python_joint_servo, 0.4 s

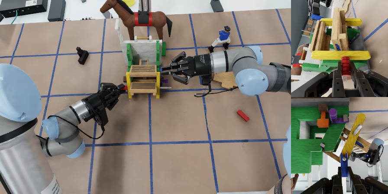R joints 81 -67 113 -113 -17 65, 554 -67 175, 4 96 -26, -100 4 0, 15. L joints -80 -135 -136 59 33 99, 529 110 90, 61 -73 -30, -43 2 -90, 20. Camera 175 -20 791, 40 4 -91, -2 -100 -5
right.servo_j([1.415, -1.174, 1.976, -1.967, -0.293, 1.140])
right.gripper.move(0.015)
left.servo_j([-1.392, -2.361, -2.371, 1.028, 0.578, 1.723])
left.gripper.move(0.020)

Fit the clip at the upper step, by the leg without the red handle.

right.servo_j([1.415, -1.167, 1.978, -1.975, -0.293, 1.140])
right.gripper.move(0.000)
left.gripper.move(0.000)
